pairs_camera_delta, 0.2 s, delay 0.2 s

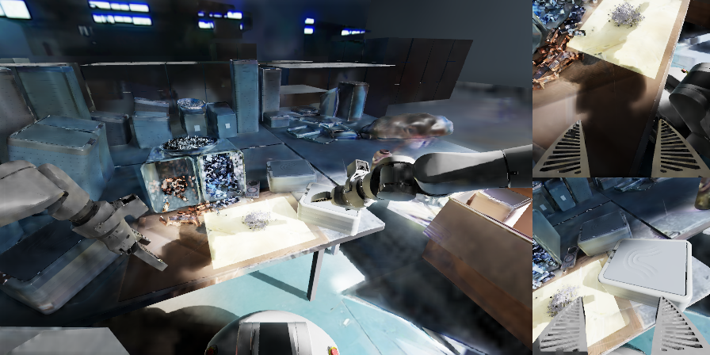R 228 94 769, -14 28 95, 97 23 7, 119. L -346 236 664, 29 65 70, 70 36 -62, 119. Base. Camera 636, 0 -87 -50

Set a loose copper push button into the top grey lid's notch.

R: position x=+0 y=+0 z=+0 | L: grip=-1 | base forward=+20 left=+3 turn_left=-1.5
